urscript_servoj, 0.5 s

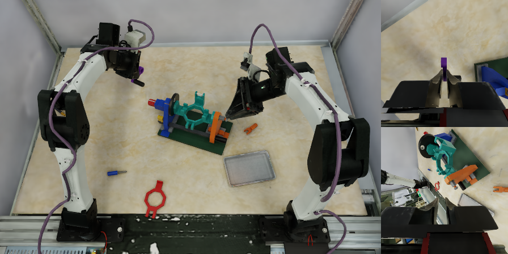R joints 10 97 79 -52 -49 7, 307 -122 179, 8 79 -61, 23 -61 -76, 18. L joints -7 124 106 -37 16 17, 525 199 109, 52 -36 -78, -51 -86 5, 10. Camera -167 -35 953, 49 4 -87, 1 -100 -4
servoj([0.1695, 1.6926, 1.3739, -0.9149, -0.8578, 0.1136]) # right
rq_move(201) # right
servoj([-0.1246, 2.1565, 1.8572, -0.6440, 0.2866, 0.2897]) # left
rq_move(226) # left

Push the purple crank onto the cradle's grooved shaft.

servoj([0.3816, 1.8072, 2.0334, -1.1777, -0.6583, 0.3874]) # right
rq_move(77) # right
servoj([-0.3165, 1.6861, 1.4672, -0.3692, 0.2866, -0.0204]) # left
rq_move(255) # left
